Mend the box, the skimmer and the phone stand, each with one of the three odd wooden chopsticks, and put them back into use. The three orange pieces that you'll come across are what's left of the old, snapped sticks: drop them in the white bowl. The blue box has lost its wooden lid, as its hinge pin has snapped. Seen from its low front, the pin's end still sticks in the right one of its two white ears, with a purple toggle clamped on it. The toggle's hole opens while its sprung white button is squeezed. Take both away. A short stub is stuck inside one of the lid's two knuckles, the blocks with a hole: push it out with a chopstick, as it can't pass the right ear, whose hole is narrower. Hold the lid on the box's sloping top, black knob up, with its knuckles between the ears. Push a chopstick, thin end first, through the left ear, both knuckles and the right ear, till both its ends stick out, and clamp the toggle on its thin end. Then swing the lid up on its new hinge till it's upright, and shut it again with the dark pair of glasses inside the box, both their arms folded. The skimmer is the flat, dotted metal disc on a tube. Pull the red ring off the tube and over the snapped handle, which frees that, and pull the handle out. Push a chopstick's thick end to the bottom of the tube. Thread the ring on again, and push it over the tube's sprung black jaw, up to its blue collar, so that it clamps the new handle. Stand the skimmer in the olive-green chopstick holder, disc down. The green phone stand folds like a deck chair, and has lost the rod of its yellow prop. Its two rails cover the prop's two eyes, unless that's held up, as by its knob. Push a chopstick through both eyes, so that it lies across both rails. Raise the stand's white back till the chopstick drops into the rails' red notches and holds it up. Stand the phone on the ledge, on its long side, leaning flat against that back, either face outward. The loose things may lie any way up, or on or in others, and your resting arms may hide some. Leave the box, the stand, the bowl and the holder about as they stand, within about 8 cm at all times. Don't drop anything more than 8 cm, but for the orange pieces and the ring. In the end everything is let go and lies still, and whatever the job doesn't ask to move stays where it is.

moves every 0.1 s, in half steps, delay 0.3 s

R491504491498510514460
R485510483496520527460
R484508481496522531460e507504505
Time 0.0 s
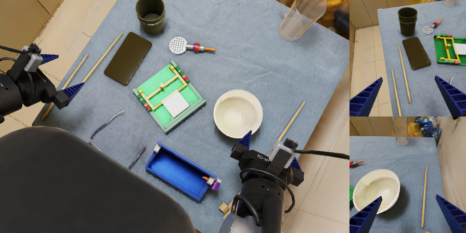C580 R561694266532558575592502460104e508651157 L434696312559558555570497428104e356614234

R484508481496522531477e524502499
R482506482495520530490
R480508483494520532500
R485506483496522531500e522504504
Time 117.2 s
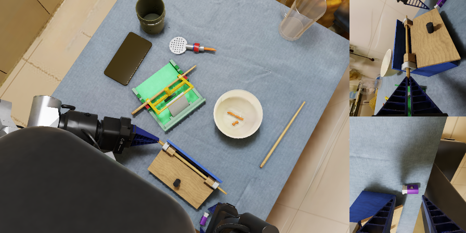C580 R522722213485599507458500409051e523643145 L491707265594532485465582455007e378637278

R497516499
R500514500
R497512499
R497508499
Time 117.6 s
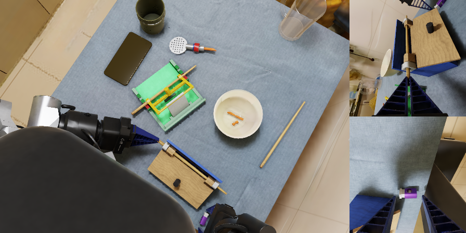C580 R522725213484599507458500409051e522643145 L491707265594532485465582455007e378637278

R497508499
R500508500
R500506500500500500460
R502502499500500500460
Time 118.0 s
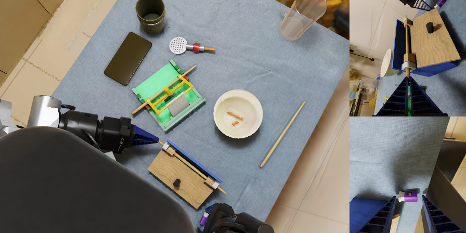C580 R521726213484599507458500409051e522643145 L491707265594532485465582455007e378637278

R502500499500500500463
R502500499499500498475
R501500497499500498475
R499500498500500500474
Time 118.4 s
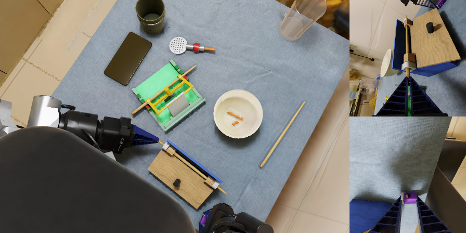C580 R521727213484598507458500409027e522643145 L491707265594532485465582455007e378637278

hold
hold
hold
hold
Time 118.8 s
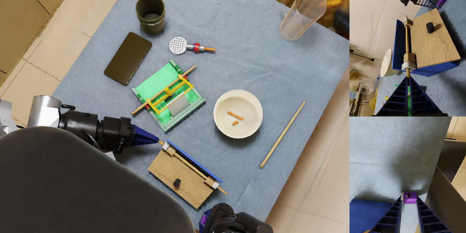C580 R521727213484599507458500409027e522643145 L491707265594532485465582455007e378637278

R503472501502500499490
R504444503504500498490
R508444512514502493490
R512456519522504486490
R515468517528506484490
R517474520531508482490
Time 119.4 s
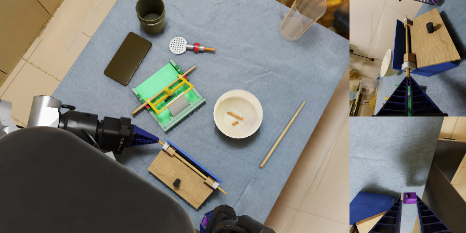C580 R522719214487598512458505410027e520640141 L491707265594532485465582455007e378637278

R517478516529508483490
R514478518531508482490
R518480518531508482490
R513484516530508485490
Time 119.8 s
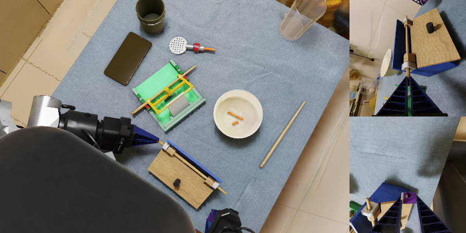C580 R526713218501594533456530415027e511630133 L491707265594532485465582455007e378637278

R514490515529508483490
R514494515529508483490
R514498515532508484490
R514502515531508482490
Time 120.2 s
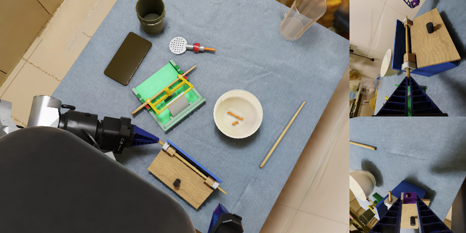C580 R531708224518580557459559430026e502620129 L491707265594532485465582455007e378637278

R505506504516504492490
R503506505514504493490
R510500515520504490490
R508506512518504491490
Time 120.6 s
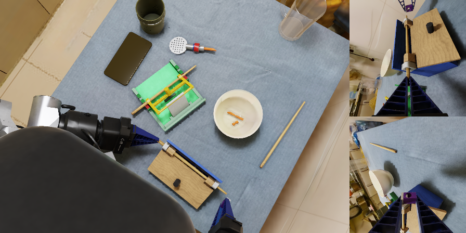C580 R534708226528568568463573443026e500618128 L491707265594532485465582455007e378637278

R504504507511502495490
R503504505509502495490
R505500511513502491490
R506502512513504491490
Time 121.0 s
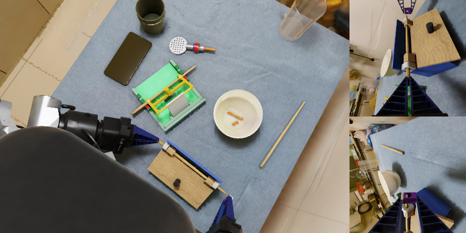C580 R536708229534556575466582454026e500621129 L491707265594532485465582455007e378637278

R505502511514504493490
R505502509511502495490
R499504503
hold
